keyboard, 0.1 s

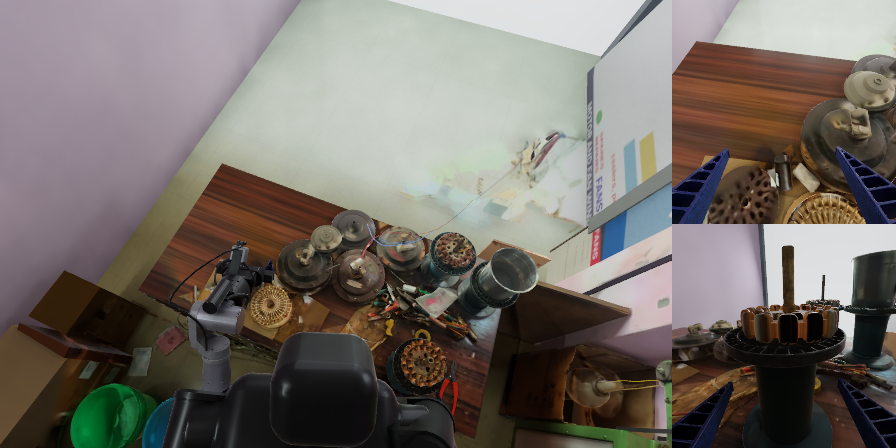R 259 1125 1, 0 -8 100, 100 1 0, 102. L -240 1057 389, 14 59 80, 98 1 -18, 103. Camera 1267, 2 90 44, 100 -2 0

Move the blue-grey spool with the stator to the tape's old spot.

R> a1 r5 s4 k1
